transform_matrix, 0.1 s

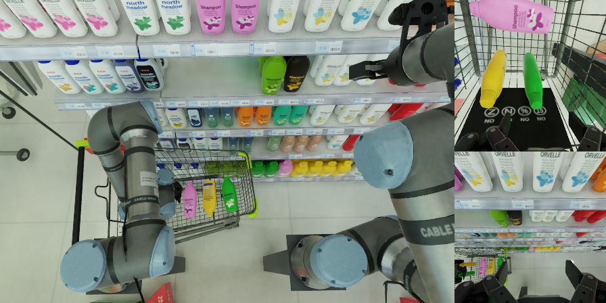R 376 -372 421, 47 -3 -88, -1 -100 3, 88. L 285 317 -473, -17 32 -93, -97 -19 11, 88. Camera -4 -48 948, 37 1 -93, -2 -100 -1
right matrix: 0.882 -0.005 0.471 0.376 0.010 -1.000 -0.029 -0.372 0.471 0.030 -0.882 0.421; gripper: 0.088
left matrix: 0.142 -0.975 -0.171 0.285 -0.927 -0.192 0.323 0.317 -0.347 0.113 -0.931 -0.473; gripper: 0.088

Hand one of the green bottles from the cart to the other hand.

left matrix: 0.150 -0.973 -0.174 0.285 -0.926 -0.200 0.321 0.318 -0.347 0.113 -0.931 -0.477; gripper: 0.074
